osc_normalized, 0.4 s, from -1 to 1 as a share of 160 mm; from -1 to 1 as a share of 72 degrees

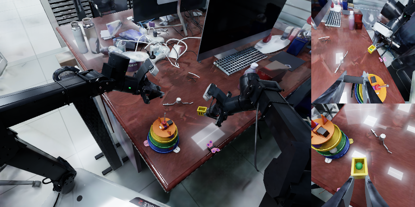R 414 -110 130, 9 64 -76, 99 -15 0, 22. L 374 87 218, 53 -72 -45, -77 -63 9, 33. Camera -43 -61 654, 61 24 -75, 36 -93 0

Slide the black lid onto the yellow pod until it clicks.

[0.002, -0.001, 0.007, 0.000, 0.001, -0.004, 1.00, 0.104, -0.153, -0.108, -0.223, 0.541, 0.192, 0.99]
